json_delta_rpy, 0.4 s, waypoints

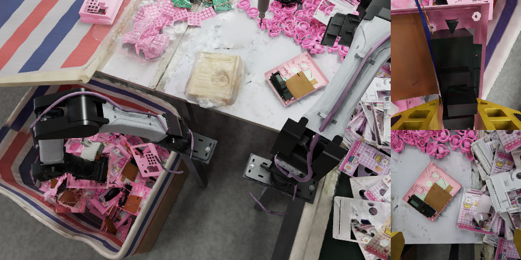R 270 -200 299, 46 2 -89, 0 -100 -2, 94. L -191 415 -88, 10 -11 -99, 30 -94 13, 25. Camera -226 -91 863, 30 24 -92, 39 -91 -12

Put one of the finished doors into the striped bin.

{"right": {"position": {"x": -0.1, "y": 0.0, "z": 0.0}}, "left": {"position": {"x": -49.6, "y": 11.1, "z": -164.7}, "rotation": {"roll": 4.4, "pitch": 0.0, "yaw": 17.9}, "grip": 0.00}}
